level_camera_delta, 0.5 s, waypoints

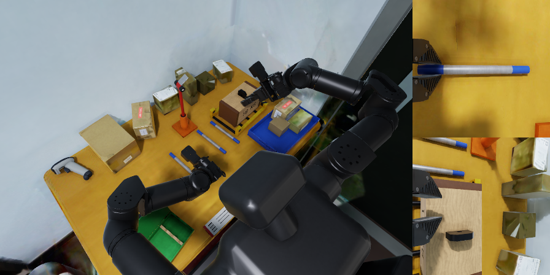R 192 821 775, -41 83 38, 69 0 72, 30. L -50 983 455, -25 94 24, 70 0 72, 16. Camera 1002, 0 83 56, 100 0 0

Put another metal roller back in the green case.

R416585349487497483499 L500500501500501500484
